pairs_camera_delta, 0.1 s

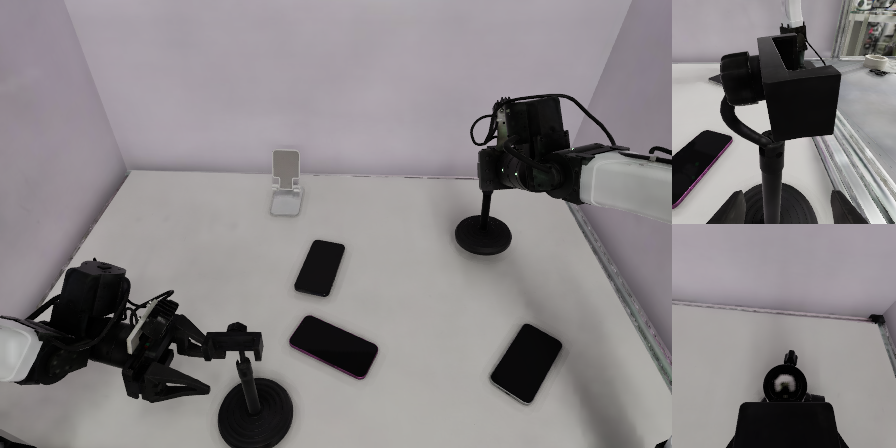R 284 -102 788, 4 -17 98, 100 -7 -6, 35. L -169 193 591, 97 25 -5, -19 61 -77, 51. Camera 676, 1 -75 -67

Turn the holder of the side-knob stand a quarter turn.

R: position x=+1 y=+28 z=+24 rotation rx=-0.4 ry=+0.4 rz=+0.1 grip=-21 | L: position x=+34 y=-6 z=+0 rotation rx=+2.0 ry=+5.7 rz=+3.8 grip=+1
